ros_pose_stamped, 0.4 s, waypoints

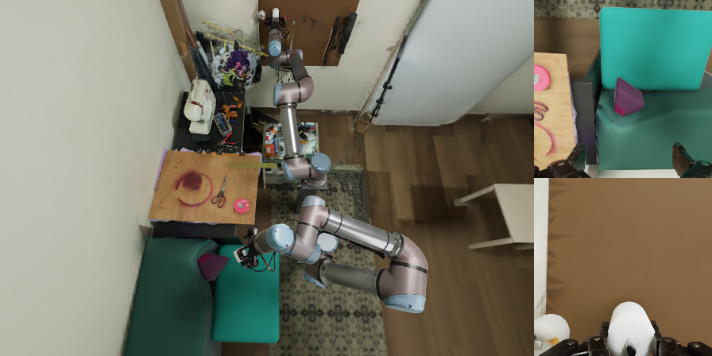R 262 -1207 350, -1 -100 0, -100 1 0, 42. L 374 281 404, 44 4 -90, -3 100 3, 87. Camera 284 394 1450, 1 -38 -93, -100 -2 0
right_pose: {position: {x: 0.2622, y: -1.2070, z: 0.3495}, orientation: {x: 0.498, y: -0.502, z: 0.499, w: 0.501}}
right_gripper: {position: 0.0416}
left_pose: {position: {x: 0.3742, y: 0.2813, z: 0.4045}, orientation: {x: -0.009, y: 0.974, z: 0.017, w: 0.224}}
left_gripper: {position: 0.0872}

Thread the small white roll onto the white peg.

right_pose: {position: {x: 0.2620, y: -1.2121, z: 0.3494}, orientation: {x: 0.498, y: -0.502, z: 0.499, w: 0.501}}
right_gripper: {position: 0.0016}
left_pose: {position: {x: 0.3741, y: 0.2814, z: 0.4046}, orientation: {x: -0.009, y: 0.974, z: 0.017, w: 0.225}}
left_gripper: {position: 0.0876}
